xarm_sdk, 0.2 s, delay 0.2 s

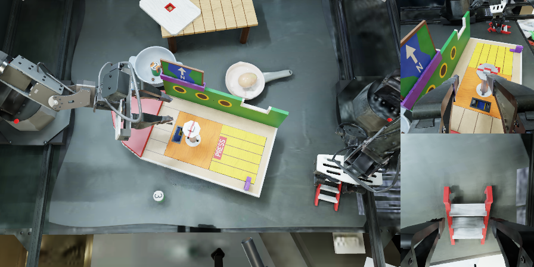R -205 -329 22, -17 3 -99, -25 -97 1, 63. L -60 87 193, 3 -94 -34, -100 -4 1, 35. Camera -313 20 825, 30 -1 -95, 0 -100 1
right.set_servo_cartesian([-204.7, -328.6, 21.8, 179.2, 9.8, -14.7])
right.set_gripper_position(844)
left.set_servo_cartesian([-60.4, 87.4, 193.0, 178.9, -70.1, -86.9])
left.set_gripper_position(476)

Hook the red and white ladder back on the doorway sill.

right.set_servo_cartesian([-206.0, -329.3, 16.5, 179.3, 9.8, -13.9])
left.set_servo_cartesian([-60.5, 87.5, 193.3, 178.8, -70.1, -86.9])
left.set_gripper_position(470)
